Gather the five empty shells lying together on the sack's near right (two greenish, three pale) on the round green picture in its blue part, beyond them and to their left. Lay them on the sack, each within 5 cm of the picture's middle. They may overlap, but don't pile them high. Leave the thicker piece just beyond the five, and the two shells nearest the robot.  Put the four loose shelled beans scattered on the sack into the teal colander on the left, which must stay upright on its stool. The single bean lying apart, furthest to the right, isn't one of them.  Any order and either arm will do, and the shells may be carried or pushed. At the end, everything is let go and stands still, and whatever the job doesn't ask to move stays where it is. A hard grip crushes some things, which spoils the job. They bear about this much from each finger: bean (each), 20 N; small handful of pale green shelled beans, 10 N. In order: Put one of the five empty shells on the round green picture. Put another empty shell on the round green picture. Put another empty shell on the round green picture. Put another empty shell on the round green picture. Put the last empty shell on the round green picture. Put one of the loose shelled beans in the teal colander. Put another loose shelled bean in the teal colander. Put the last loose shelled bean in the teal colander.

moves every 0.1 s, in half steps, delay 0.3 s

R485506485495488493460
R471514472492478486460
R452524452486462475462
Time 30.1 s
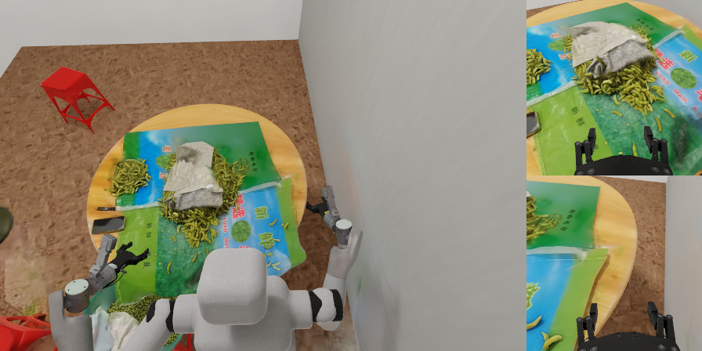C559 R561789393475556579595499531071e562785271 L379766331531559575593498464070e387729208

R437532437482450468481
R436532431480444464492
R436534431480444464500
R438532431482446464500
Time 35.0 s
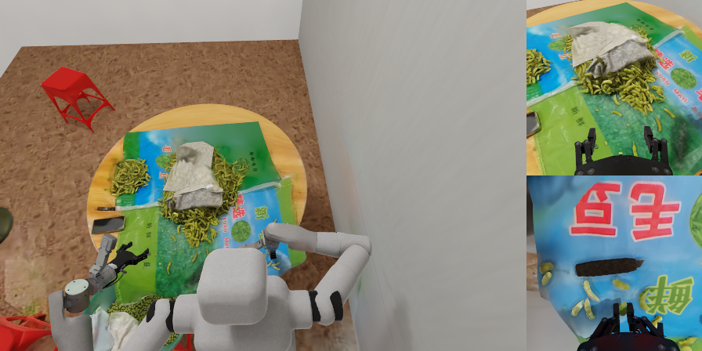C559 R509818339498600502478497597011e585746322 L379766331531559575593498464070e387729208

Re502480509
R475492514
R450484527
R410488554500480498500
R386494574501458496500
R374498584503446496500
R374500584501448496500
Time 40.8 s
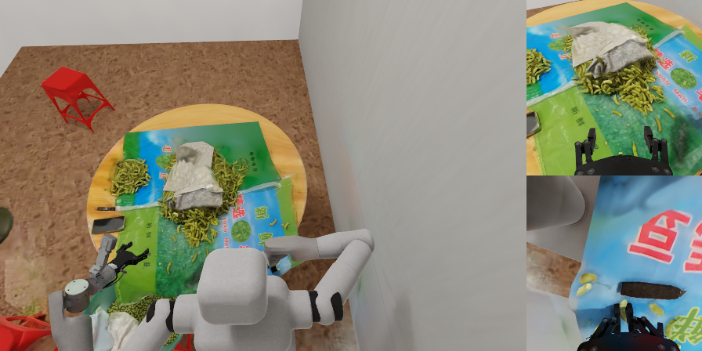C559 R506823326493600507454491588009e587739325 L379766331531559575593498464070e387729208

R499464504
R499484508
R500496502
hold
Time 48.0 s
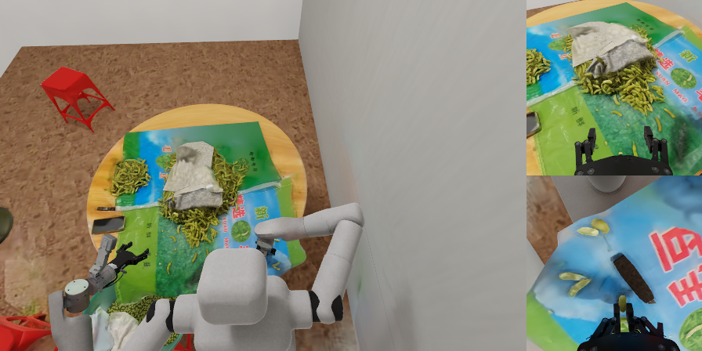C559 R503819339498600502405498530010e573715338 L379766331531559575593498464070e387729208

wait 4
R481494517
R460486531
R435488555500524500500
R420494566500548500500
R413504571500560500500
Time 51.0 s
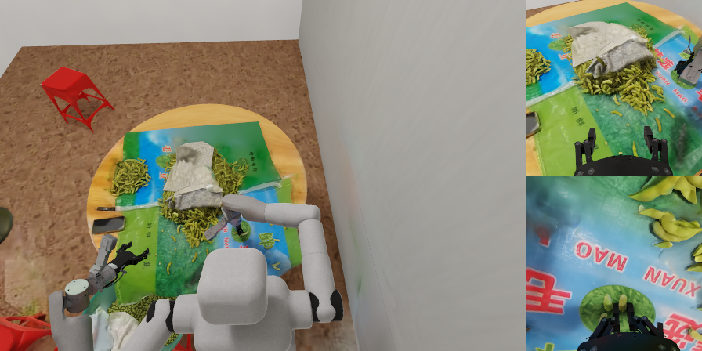C559 R469824367500600500448500585015e538728344 L379766331531559575593498464070e387729208

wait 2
R507474493
R514448488
R554452459502496502500
R592472432505494505500
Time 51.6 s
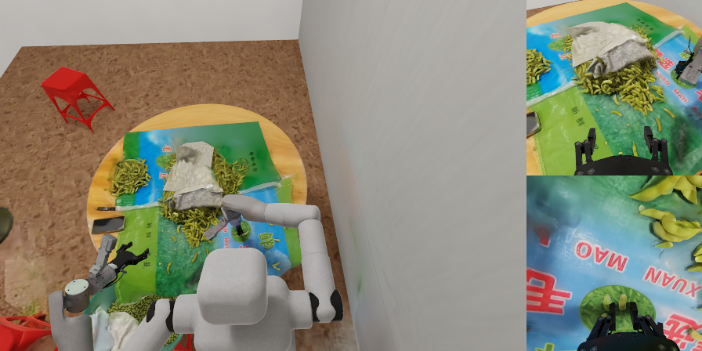C559 R469823367500600500447500585021e540728344 L379766331531559575593498464070e387729208

R618490414503492505500
R620494413503492505500
R620496413504494503500
R618496412504494503500
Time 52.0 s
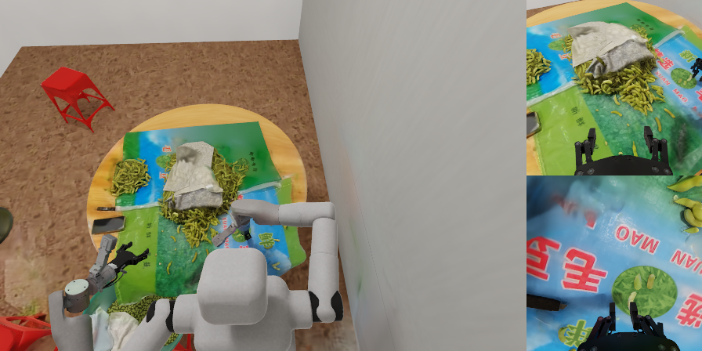C559 R481816357498600502444497583021e555723343 L379766331531559575593498464070e387729208

R614502416501494504500
R609506417501496504500
R581510438
R551514459e549510456
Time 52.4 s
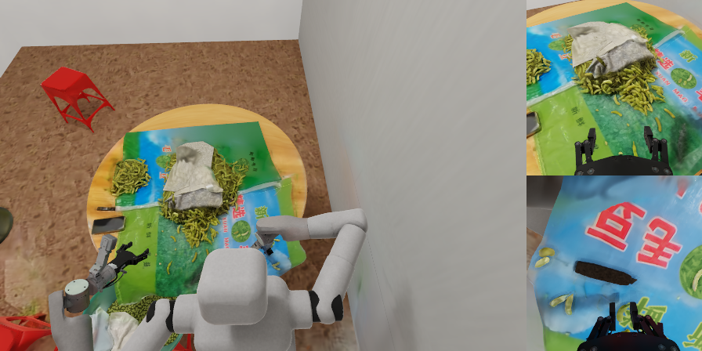C559 R504816340495600505440492579021e579720334 L379766331531559575593498464070e387729208

R521510484e523512478
R508506487
hold
hold
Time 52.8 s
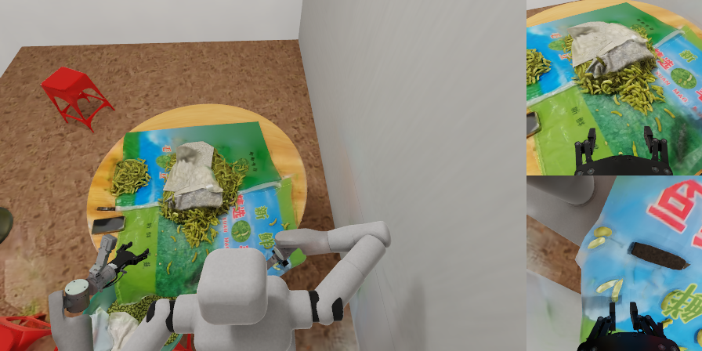C559 R518818330493600507439491578021e593720324 L379766331531559575593498464070e387729208

hold
R500504498
R499508496
R499512496
R500514498
R502514500
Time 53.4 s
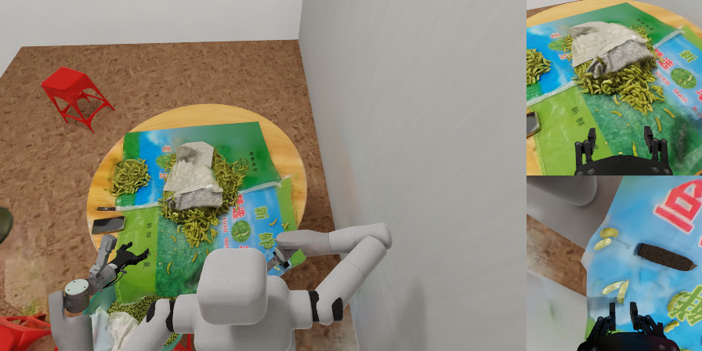C559 R518819329493600506439491579021e594721323 L379766331531559575593498464070e387729208

R502514500
R502512500
R502510498
R500508500
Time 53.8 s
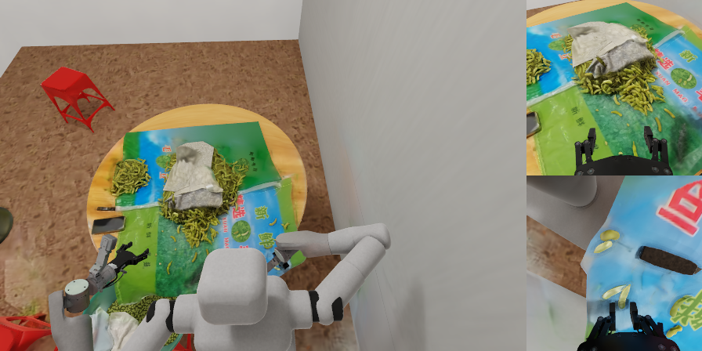C559 R518821329493600506439491579021e594722323 L379766331531559575593498464070e387729208

R500508500
R500510500
R500510500
R500510498
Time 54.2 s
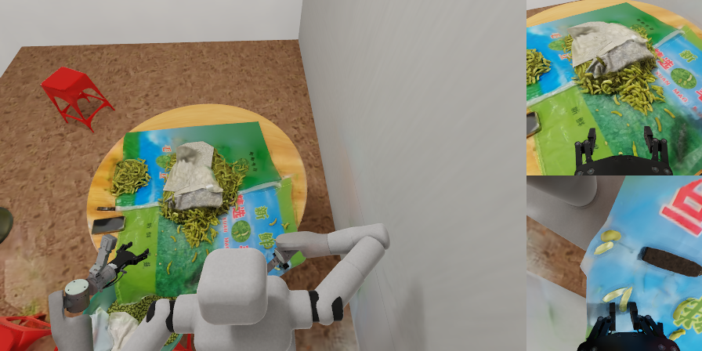C559 R518823329493600506439491579021e593723323 L379766331531559575593498464070e387729208

R500500500
hold
hold
hold
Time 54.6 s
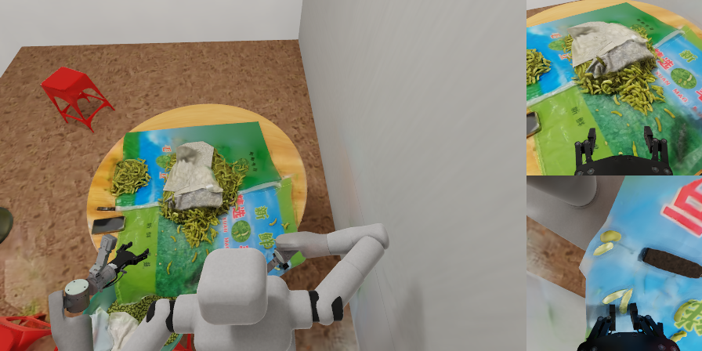C559 R518824329493600506439491579021e593723324 L379766331531559575593498464070e387729208

R500502500500500500487
R500506500500500500487
R500506500500500500492
hold
R502480500
R502458500
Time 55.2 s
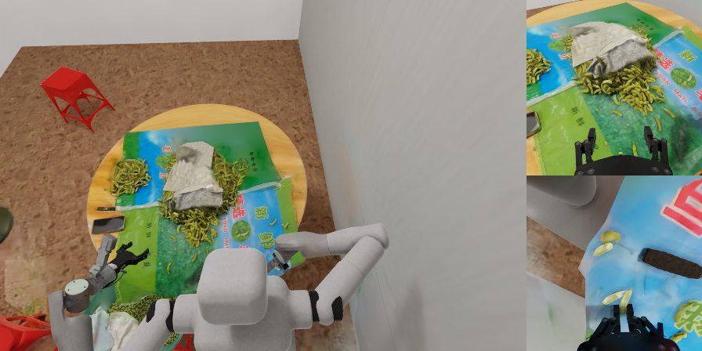C559 R518824329493600506439491579010e593723324 L379766331531559575593498464070e387729208

R500464502
R499484506
hold
hold
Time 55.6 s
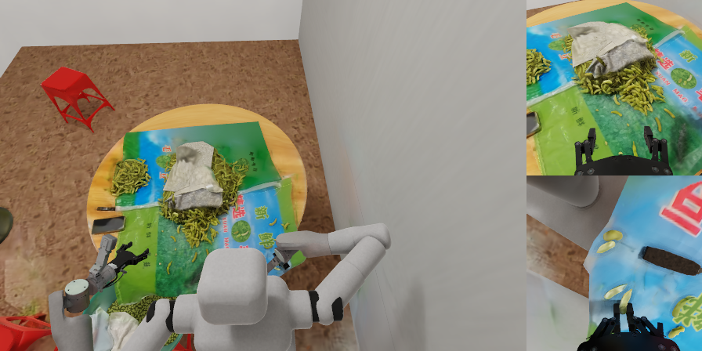C559 R518820328493600505439492578010e594721323 L379766331531559575593498464070e387729208

hold
R480490521
R462484540
R430488578500494498500
R412494597499490496500
R400498611499486496500
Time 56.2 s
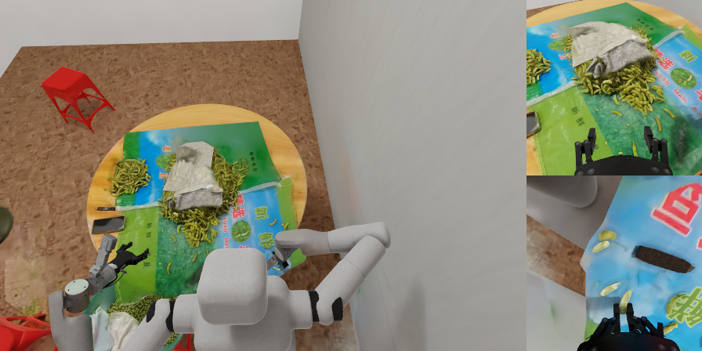C559 R516818331493600505439492579010e591721325 L379766331531559575593498464070e387729208

R398502607497486493500
R398504607499486494500
R397504605499486496500e373512537
R417518586499490496500
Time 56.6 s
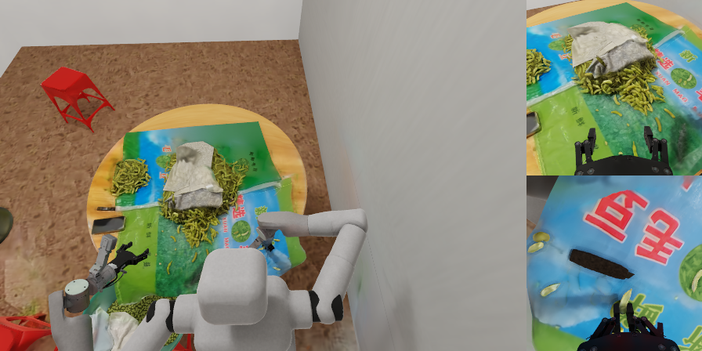C559 R500817349496600502434496575010e574721337 L379766331531559575593498464070e387729208

R435534565498494498500
R463534534
R483528515
R493516505
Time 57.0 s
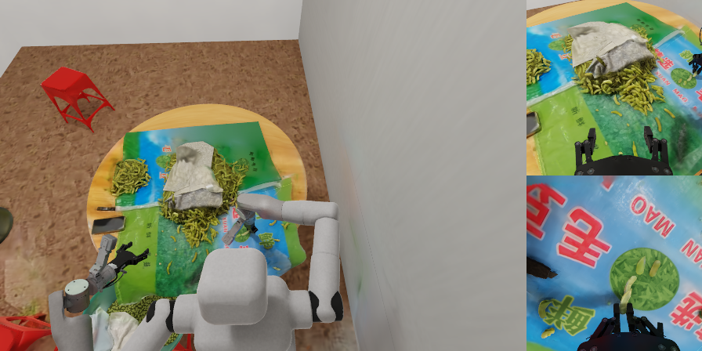C559 R482819368499600500428499569010e553723344 L379766331531559575593498464070e387729208

R498508502e489496502
Re494492501
hold
hold
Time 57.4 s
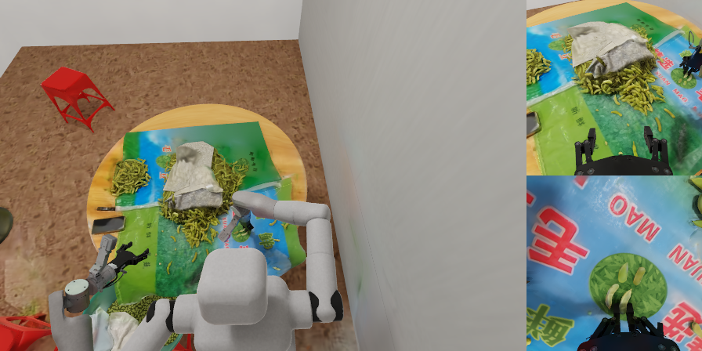C559 R479824371500600499427500569010e546726344 L379766331531559575593498464070e387729208

hold
hold
R500502500502500500512
R500502500500500500512
R502500498500500498509
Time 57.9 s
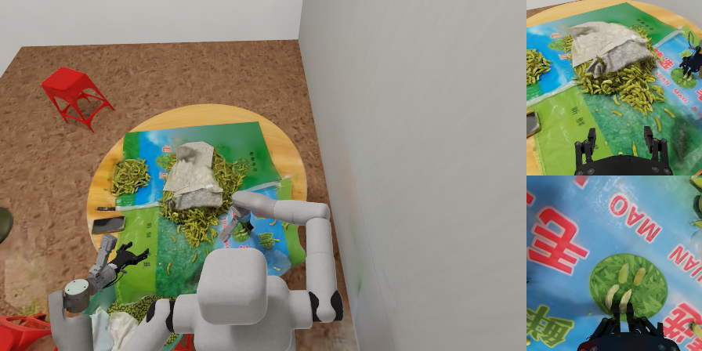C559 R479824371500600499427500568010e546725344 L379766331531559575593498464070e387729208

hold
hold
hold
hold
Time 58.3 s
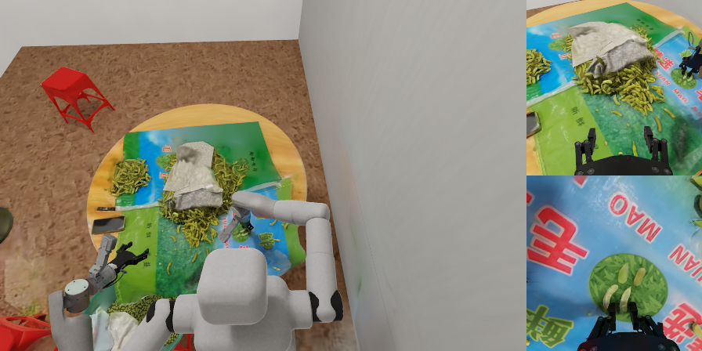C559 R479824371500600500427500568020e546725344 L379766331531559575593498464070e387729208

R503474494500502500500
R508450489
R529454463501530504500
R551474436501558506500
R569492413499568506500
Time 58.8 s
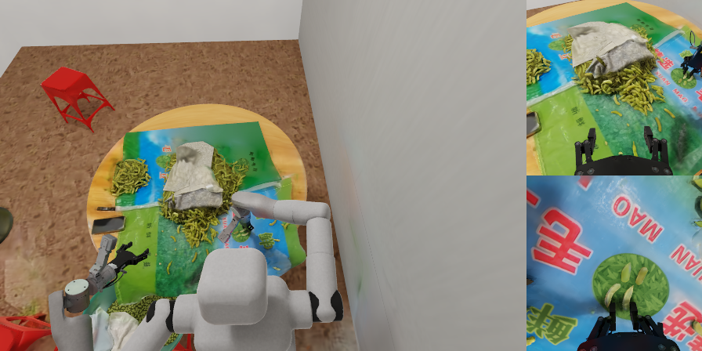C559 R479821370501600500427501569020e548724344 L379766331531559575593498464070e387729208

R571498405499568506500
R572502400499566508500
R570504397497566507500
R575502402497566506500
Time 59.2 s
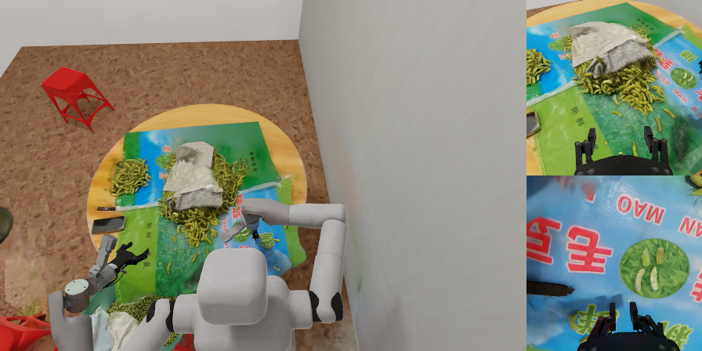C559 R489816358498600503461497592020e563723341 L379766331531559575593498464070e387729208

R590496403502580502500e584472455
R609500388502590500500e599484439
R624506371500598498500e605488426
R627512379498580491500e595490430
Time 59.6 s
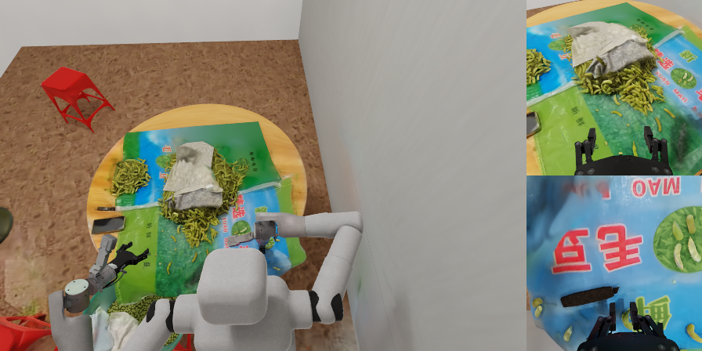C559 R497816343492600502494497600020e577726335 L379766331531559575593498464070e387729208

R622518391496562487500e577494439
R592514420496538487500e551496457
R540506461495512493500
R505500497
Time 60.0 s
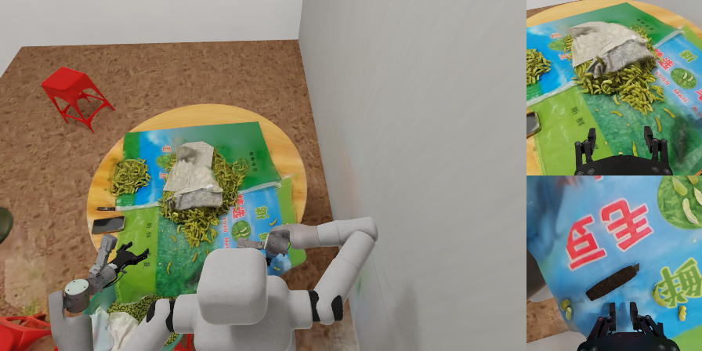C559 R507818330489599507528496596020e587724329 L379766331531559575593498464070e387729208

hold
hold
R502506500502494500500
R502510498502488500500
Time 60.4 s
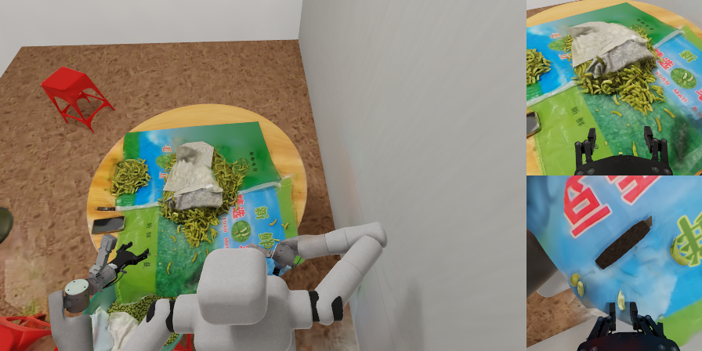C559 R516819323494600506538497593020e592724325 L379766331531559575593498464070e387729208

R505512493498484500500
R503512494498492500500e490484512
R504512499e485478517
R501508504
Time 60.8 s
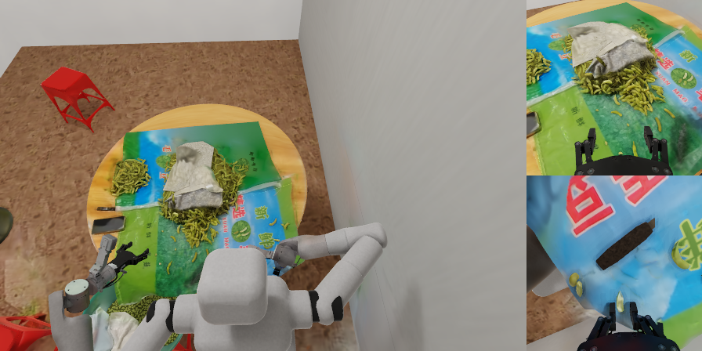C559 R515820323493600507532496595020e592724325 L379766331531559575593498464070e387729208

R501508504
R500510502
R500510500e488490512
R500510500e485488514
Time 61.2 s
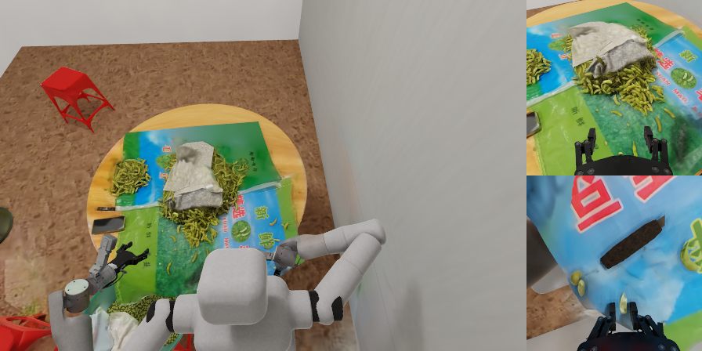C559 R516822322493600506530496595020e590721326 L379766331531559575593498464070e387729208

R501508504
R501508504
R500508502
R500500500
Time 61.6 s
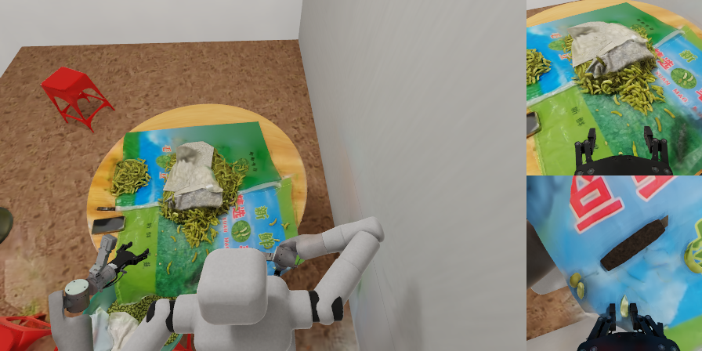C559 R516824322493600506530496595020e589720328 L379766331531559575593498464070e387729208

hold
R500498500
hold
R500502500500500500488
R500506500500500500488
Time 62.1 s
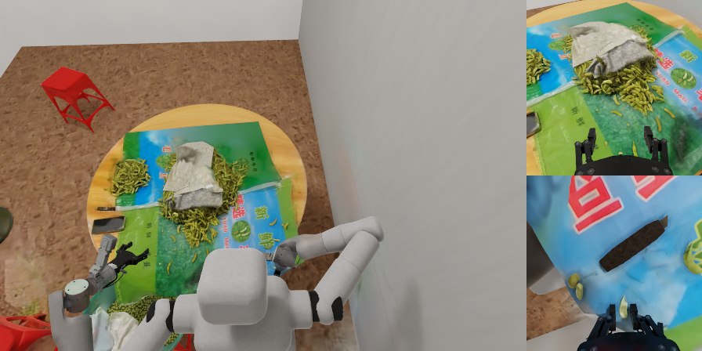C559 R516824322494600506530496595020e588720328 L379766331531559575593498464070e387729208

R500506500500500500492
R500504500
R500480500
R500458498
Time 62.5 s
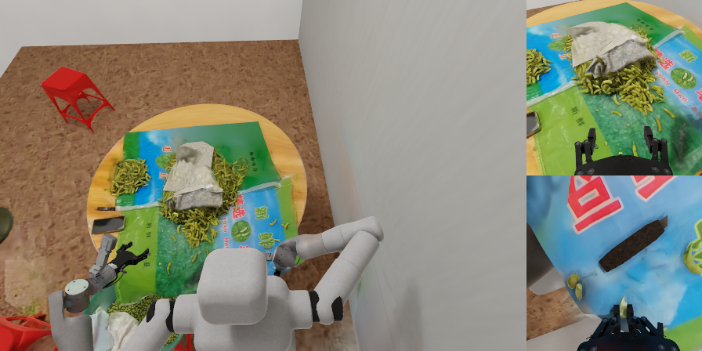C559 R516824322494600506530496595009e588720328 L379766331531559575593498464070e387729208

R497466504
R499486506e500484502
Re497490504
hold
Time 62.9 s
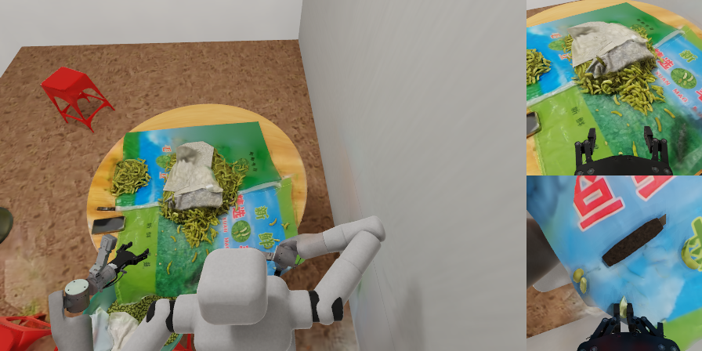C559 R516820321494600505530497595009e589718328 L379766331531559575593498464070e387729208

hold
hold
hold
hold
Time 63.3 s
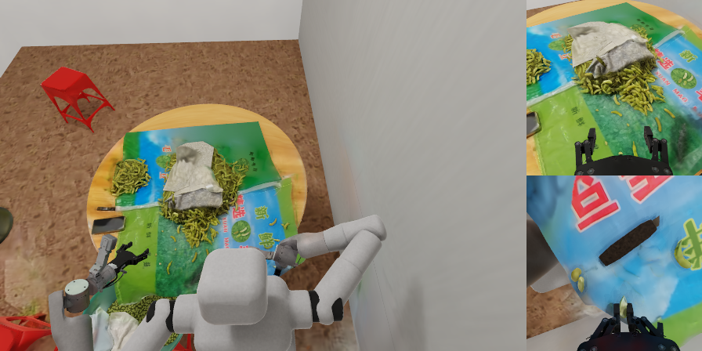C559 R516819322494600506530496595009e588716328 L379766331531559575593498464070e387729208

hold
R482492519
R466486540
R440488580502476498500
R422492599501454496500
R414496612503448494500e383454559
R414500610503446494500e366434552
R417500615505442493500
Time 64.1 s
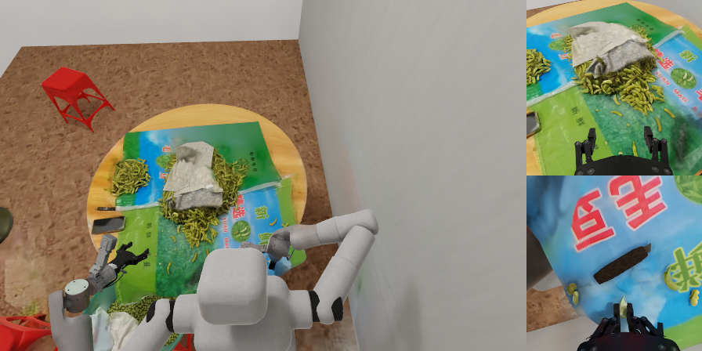C559 R508818331494600503519498598010e580714333 L379766331531559575593498464070e387729208

R417500615503442493500
R418500613503442493500
R418502613505444493500e385516507
R434518589505462495500e422550506
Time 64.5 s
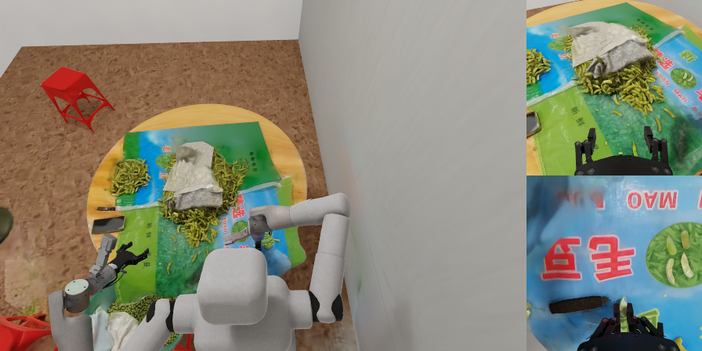C559 R490818350495600499478500598010e556706342 L379766331531559575593498464070e387729208

R446536559500482498500
R470536529498492498500
R485526517e491546502
R497514507e509534504
